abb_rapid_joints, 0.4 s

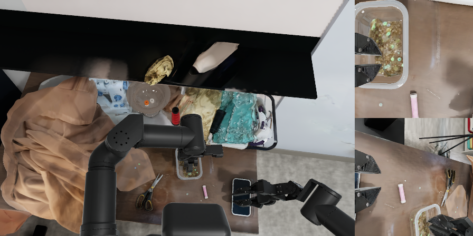R joints -78 -91 110 -121 -33 -2 46, 281 -200 97, -5 70 -71, 100 6 0, 24. L joints 83 172 71 -89 89 72 -5, 397 3 62, -1 -1 -100, -98 -17 1, 17. Camera -2 40 1281, 46 3 -89, 10 -99 2
T_ROB_R: MoveAbsJ [-78.2,-91.1,110.4,-121.5,-33.2,-2.2,45.8], vmax, fine, tool0;
T_ROB_R: g_MoveTo 24.1;
T_ROB_L: MoveAbsJ [82.6,172.0,70.6,-88.5,88.5,72.1,-4.7], vmax, fine, tool0;
T_ROB_L: g_MoveTo 16.8;

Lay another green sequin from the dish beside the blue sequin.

T_ROB_R: g_MoveTo 24.6;
T_ROB_L: MoveAbsJ [84.1,173.2,69.9,-86.9,87.7,71.3,-4.2], vmax, fine, tool0;
T_ROB_L: g_MoveTo 17.5;
